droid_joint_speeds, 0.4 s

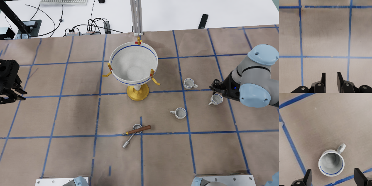R joints 69 -85 121 -126 -91 -179, 474 -413 93, 0 0 -100, 37 93 0, 72. L joints -63 -78 -105 -87 90 116, 421 431 305, 0 0 -100, -100 0 0, 22. Camera 170 -36 814, 42 4 -91, -3 -100 -5

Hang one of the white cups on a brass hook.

[0.00, 0.19, 0.10, -0.29, 0.00, 0.00, 0.18, 0.00, 0.00, 0.00, 0.00, 0.00, 0.00, 0.75]
